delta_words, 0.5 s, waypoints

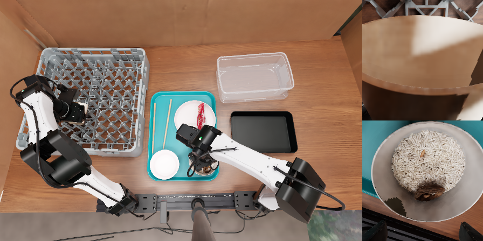R 67 802 110, 4 99 -11, 88 1 47, 53. L -447 785 285, 0 100 8, 100 0 -3, 65. Camera 914, -3 95 32, 100 3 0

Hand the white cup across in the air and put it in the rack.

R right 6 down 4 near 5 tipnear 1 tipright 2 close 1 L down 8 near 7 tipnear 1 ccw 1 tipright 1 close 40
